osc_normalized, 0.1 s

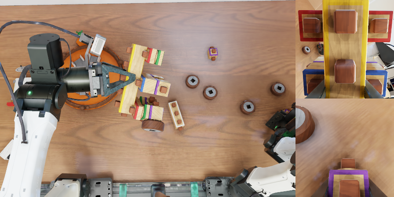R 244 -470 16, 61 -49 -63, -62 -78 1, 31. L 255 73 365, 11 -99 -13, -54 -17 82, 31. Camera 23 33 887, 32 0 -95, -1 -100 0

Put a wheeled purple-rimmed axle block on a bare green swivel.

[0.003, -0.002, 0.024, 0.000, 0.000, 0.000, 1.00, 0.000, 0.000, 0.000, 0.000, 0.000, 0.000, 1.00]
